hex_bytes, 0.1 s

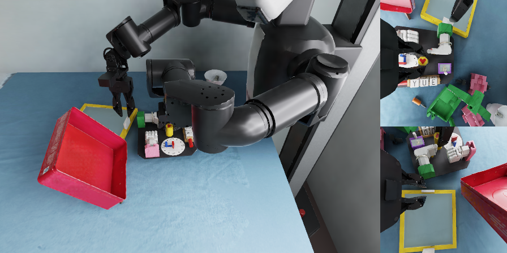R -275 649 765, -3 98 -18, -99 0 14, 27. L -83 658 685, -9 94 33, 99 5 15, 28. Camera 724, 0 68 73, 100 0 0

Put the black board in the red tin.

800800800800800800B247DB7E57C084B7FA812FFF
